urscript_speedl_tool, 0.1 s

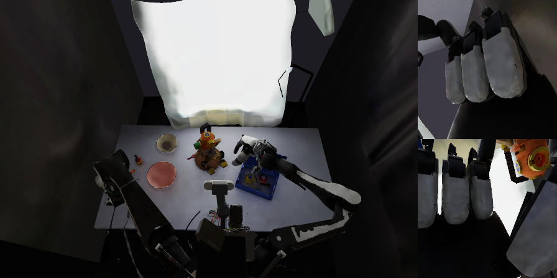R 109 1008 531, -84 53 -5, -15 -32 -94, 60, tips 31 117 77, 34 31 83, 22 77 10, 38 76 -3, 52 74 -17. L -457 1128 463, 37 76 53, -81 -1 59, 45, tips 31 -104 76, 33 -33 78, 21 -71 12, 36 -70 -1, 51 -70 -13. Camera 1200, -1 85 53, 100 2 0

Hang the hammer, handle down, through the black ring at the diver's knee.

speedl(in_tool([0.000, 0.000, 0.000, 0.00, 0.00, 0.00]), a=5) # right
rq_move(78) # right
set_thumb([0.000, 0.000, 0.000]) # right
set_index([0.000, 0.000, 0.000]) # right
set_middle([0.000, 0.000, 0.000]) # right
set_ring([0.000, 0.000, 0.000]) # right
set_little([0.000, 0.000, 0.000]) # right
speedl(in_tool([-0.026, 0.000, -0.007, 0.01, 0.01, 0.08]), a=5) # left
rq_move(255) # left
set_thumb([0.000, 0.000, 0.000]) # left
set_index([0.000, 0.000, 0.000]) # left
set_middle([0.000, 0.000, 0.000]) # left
set_ring([0.000, 0.000, 0.000]) # left
set_little([0.000, 0.000, 0.000]) # left
